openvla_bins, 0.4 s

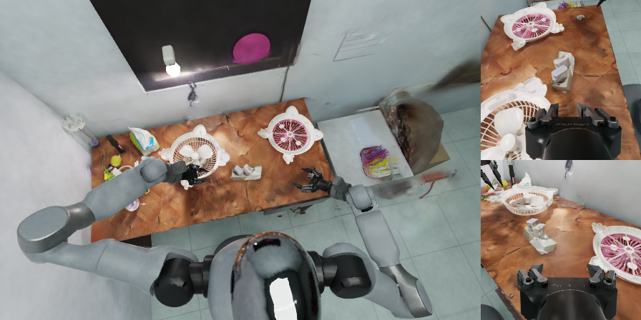R 268 76 1145, -65 -24 72, 58 -77 27, 81. L -151 71 1118, 57 9 81, 23 94 -27, 34. Camera 1239, -2 -36 -93

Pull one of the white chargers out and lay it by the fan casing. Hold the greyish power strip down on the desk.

80 109 158 126 105 70 200 177 91 142 119 137 233 84
